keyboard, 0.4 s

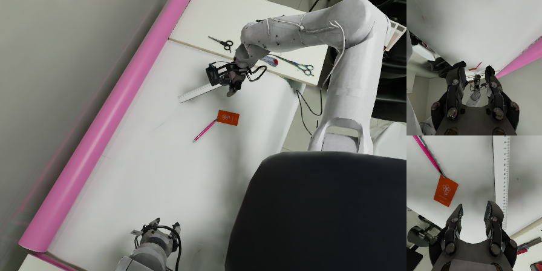R 95 860 553, -31 94 -16, -26 8 96, 50. L -108 753 34, 6 88 47, -89 -16 42, 40. Camera 917, 0 92 38, 100 0 0

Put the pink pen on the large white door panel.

R> a66 r9 s113 i3 q23 j1
